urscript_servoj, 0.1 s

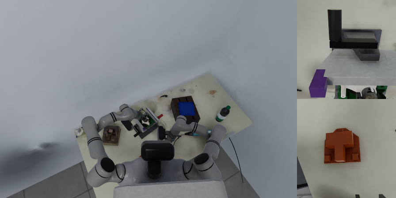R joints 46 87 -126 -104 -104 -88 160, 217 -105 88, -15 21 -97, 99 -5 -16, 40. L joints -65 -84 132 82 108 59 -8, 429 31 140, 30 -36 -89, 80 59 3, 36. Camera -146 48 1287, 54 -4 -84, -4 -100 2
servoj([0.8111, 1.5272, -2.2051, -1.8179, -1.8154, -1.5334, 2.7987]) # right
rq_move(97) # right
servoj([-1.1279, -1.4637, 2.3093, 1.4324, 1.8842, 1.0366, -0.1453]) # left
rq_move(113) # left

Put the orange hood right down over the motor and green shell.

servoj([0.8422, 1.6132, -2.2695, -1.9215, -1.9274, -1.5274, 2.9696]) # right
servoj([-1.1278, -1.4642, 2.3097, 1.4324, 1.8842, 1.0355, -0.1453]) # left
rq_move(111) # left
